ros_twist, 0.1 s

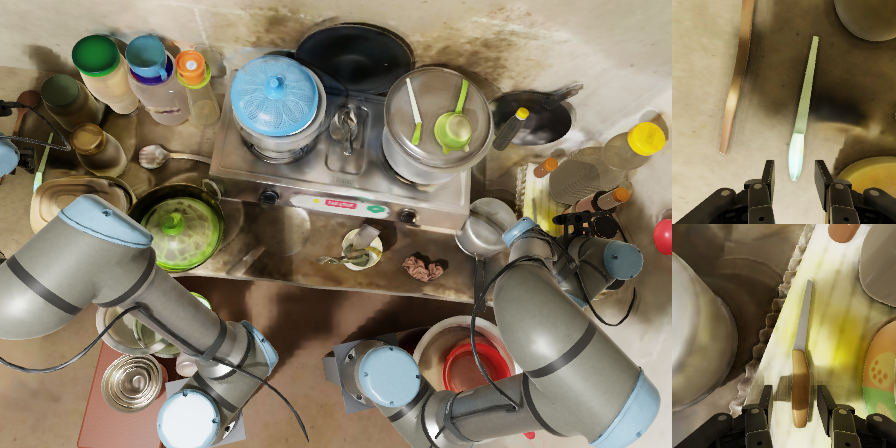R 230 -719 48, 37 -8 -92, -4 -100 7, 42. L 635 535 77, 0 -1 -100, -12 -99 1, 38. Camera 76 9 1203, 25 -16 -96, -21 -97 11

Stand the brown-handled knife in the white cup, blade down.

right_twist: {linear: {x: 0.000, y: 0.000, z: 0.004}, angular: {x: 0.00, y: 0.00, z: 0.00}}
right_gripper: {position: 0.038}
left_twist: {linear: {x: 0.000, y: 0.000, z: 0.000}, angular: {x: 0.00, y: 0.00, z: 0.00}}
left_gripper: {position: 0.038}
